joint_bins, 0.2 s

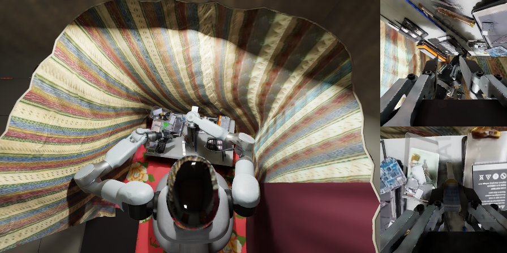R joints -8 75 -44 72 122 -22 74, 536 -30 39, 25 -5 -97, -18 -98 0, 20. L joints 27 -28 36 -95 118 -18 -32, 413 104 125, 21 -79 -57, 78 49 -39, 31. Camera 65 4 1335, 32 0 -95, -2 -100 -1

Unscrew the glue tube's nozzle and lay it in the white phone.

129 128 128 129 129 128 129 12 126 129 130 128 142 137 125 82
